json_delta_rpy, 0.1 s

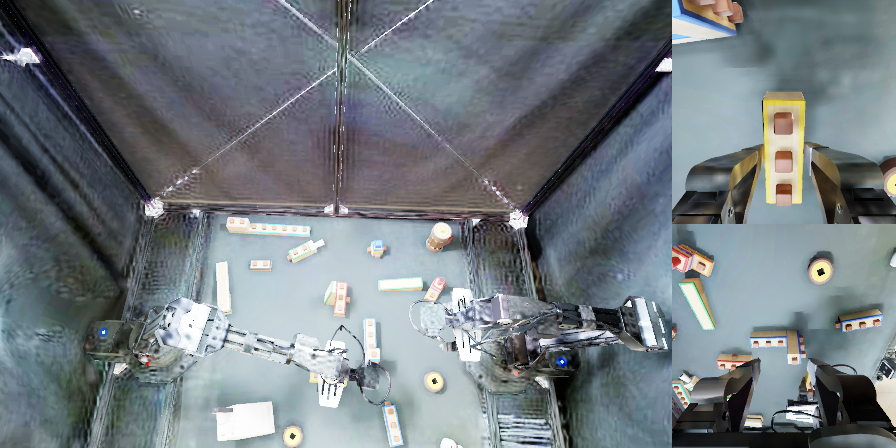R -1 -253 265, 0 30 -95, -100 0 0, 46. L -80 9 63, 1 3 -100, -100 9 -1, 31. Camera -220 6 1246, 44 0 -90, 3 -100 2

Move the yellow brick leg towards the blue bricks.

{"right": {"grip": 0.77}, "left": {"position": {"x": -0.2, "y": 0.4, "z": -0.9}, "grip": 0.00}}
